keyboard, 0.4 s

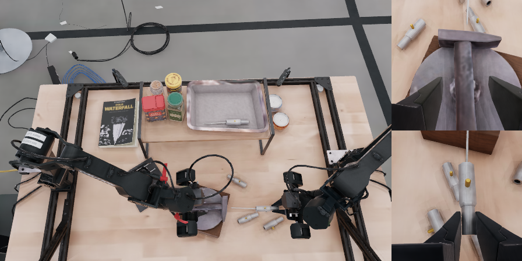R 240 964 185, -63 78 0, -1 -1 100, 12. L 18 955 192, 68 74 3, 4 1 -100, 42. Camera 1046, 0 91 42, 100 0 0

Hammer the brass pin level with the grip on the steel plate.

R> x12 L> d2 f22 w1 q1 x5
